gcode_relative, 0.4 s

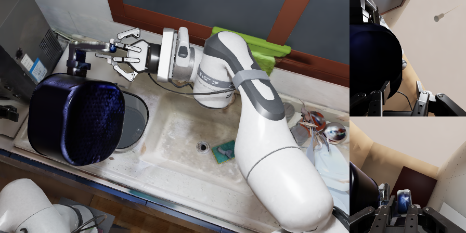R 428 244 585, -25 94 21, 90 15 41, 25. L 207 425 521, -8 -92 39, -50 37 78, 51. Camera 87 -59 1193, 35 12 -93, 32 -95 0

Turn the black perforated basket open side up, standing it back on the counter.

T1 G91 G1 X-0.1 Y-0.2 Z-0.2 A-0.2 B0.0 C0.0 S0.0
T2 G91 G1 X-0.4 Y-0.6 Z-0.2 A0.1 B0.0 C0.2 S50.5
